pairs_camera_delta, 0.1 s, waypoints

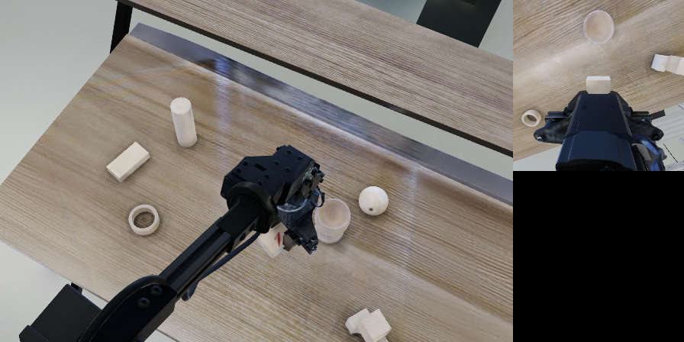R 35 72 737, 0 48 88, 61 69 -38, 28. Camera 810, 0 -48 -88

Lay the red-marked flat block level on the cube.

position x=+30 y=+20 z=-16 rotation rx=-0.1 ry=-0.3 rz=+0.3 grip=-10
